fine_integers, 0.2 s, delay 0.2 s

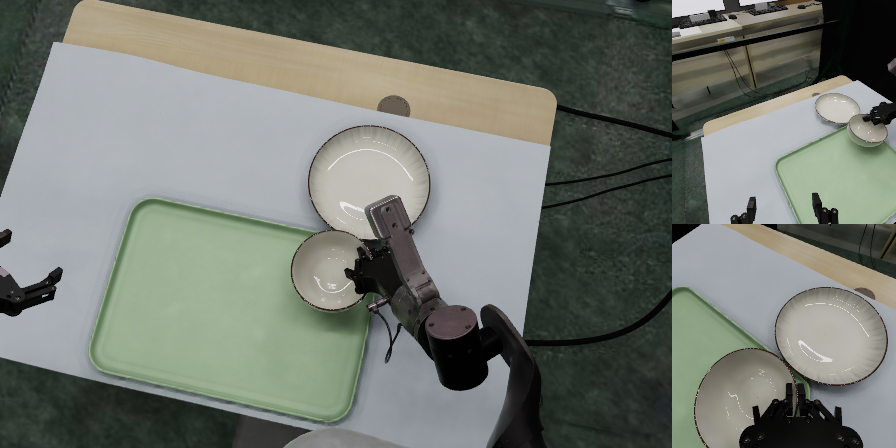R 394 64 68, 52 49 -70, 63 -78 -8, 6. L 254 443 248, 74 -30 -60, -39 -92 -3, 71. Camera 103 43 1183, 28 6 -96, 22 -98 0
39362,6398,6823,-24912,-8324,-10092,621,25371,44340,24760,26249,-5510,13140,7060

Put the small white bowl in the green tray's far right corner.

39460,6408,5723,-24891,-8364,-10099,0,25370,44340,24760,26249,-5510,13140,7060
